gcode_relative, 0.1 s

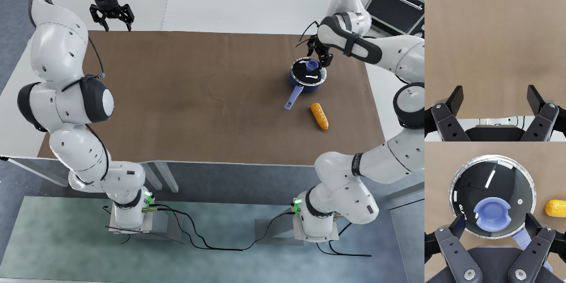R 610 -404 144, -3 0 -100, -92 -39 3, 87. L 562 437 343, -3 -3 -100, 0 -100 3, 88. Camera -245 23 1077, 42 3 -91, 5 -100 -1

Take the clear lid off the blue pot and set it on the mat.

T1 G91 G1 X0.1 Y0.2 Z-2.7 A0.0 B0.0 C0.0 S87.6
